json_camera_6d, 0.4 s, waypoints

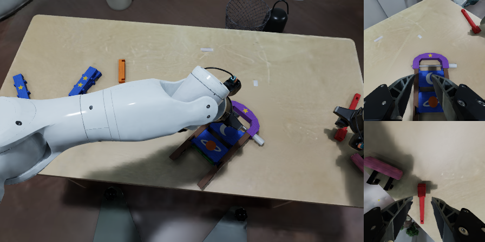R 472 22 740, 15 22 97, -84 -49 24, 39. L 114 -28 710, 35 4 94, 70 65 -29, 34. Camera 745, 0 -41 -91
{"right": {"position": [0.472, 0.022, 0.740], "rotation": [-0.528, 0.842, -0.110, -0.836, -0.494, 0.238], "gripper": 0.039}, "left": {"position": [0.114, -0.028, 0.710], "rotation": [0.625, -0.754, -0.200, 0.697, 0.655, -0.292], "gripper": 0.034}}

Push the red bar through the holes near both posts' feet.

{"right": {"position": [0.477, 0.034, 0.782], "rotation": [-0.529, 0.842, -0.108, -0.835, -0.494, 0.240], "gripper": 0.040}, "left": {"position": [0.113, -0.028, 0.710], "rotation": [0.625, -0.754, -0.200, 0.697, 0.655, -0.292], "gripper": 0.035}}
